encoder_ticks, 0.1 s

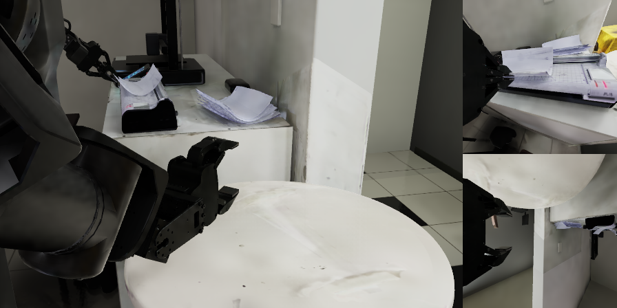R joints 31 -94 31 -143 39 20 -38, 306 -150 212, 70 72 0, 0 -1 100, 70. L joints -73 157 -103 -124 -16 -18 -14, 133 607 218, 69 22 -69, -70 -4 -71, 3. Camera 164 -751 462, 22 91 -35, 97 -23 0
2396,978,2402,423,2495,2275,1611,70,1221,3834,871,640,1869,1840,1884,3

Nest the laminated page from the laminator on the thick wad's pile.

2396,978,2402,423,2495,2275,1611,71,1229,3840,887,637,1882,1836,1874,0
